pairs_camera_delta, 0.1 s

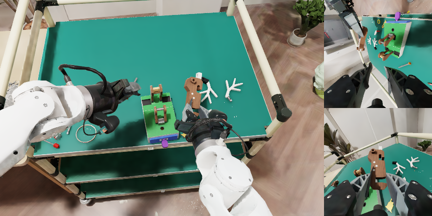R 89 -8 709, -15 -62 77, 93 18 32, 36. L -77 -46 671, 59 -20 78, -67 41 61, 32. Camera 746, 1 -51 -86

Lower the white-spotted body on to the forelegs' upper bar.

R: position x=-33 y=-4 z=-15 rotation rx=+4.4 ry=-4.1 rz=-4.4 grip=-35 | L: position x=+7 y=-3 z=-16 rotation rx=+2.8 ry=+2.2 rz=+6.2 grip=+1
